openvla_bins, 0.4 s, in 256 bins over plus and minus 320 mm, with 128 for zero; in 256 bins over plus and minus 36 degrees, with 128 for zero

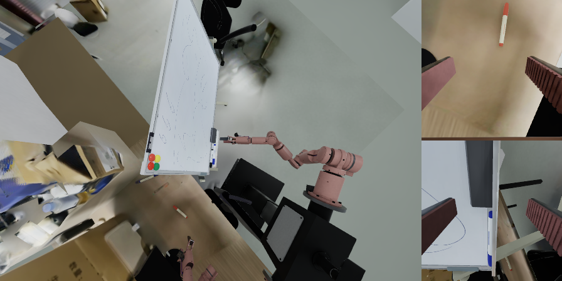R 78 -2 1032, -93 -1 36, 36 21 91, 81. L -164 659 931, -23 -6 97, 52 -85 7, 81. Camera 1224, -1 -11 -99

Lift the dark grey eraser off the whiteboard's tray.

124 135 133 127 130 128 254 128 128 128 128 128 128 255
